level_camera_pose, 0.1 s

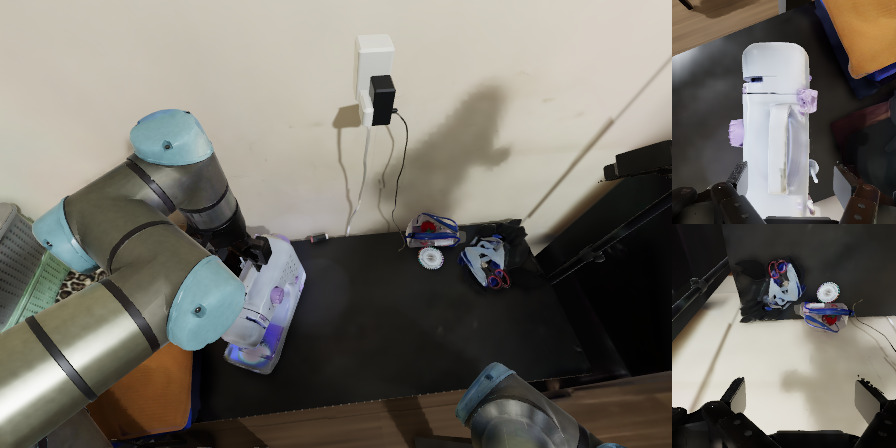R 422 322 299, -1 88 48, -100 3 -6, 87. L -185 544 273, 0 100 1, -96 0 27, 72. Camera 852, 0 84 55, 100 0 0
R606580325499588548400503494087 L454636318500600501404500527072

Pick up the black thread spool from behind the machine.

R605582327499588548400502494088 L454636318501600501404500527072
